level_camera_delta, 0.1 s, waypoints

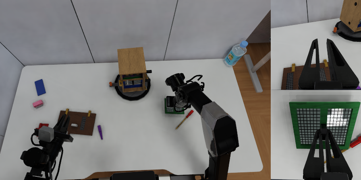R 187 833 307, 0 99 17, 100 0 -4, 8. L -279 700 205, 24 9 97, 97 0 -24, 16. Camera 879, -1 91 42, 100 1 0

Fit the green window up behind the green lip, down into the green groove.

R479475499514499500492 L500500500500499500501
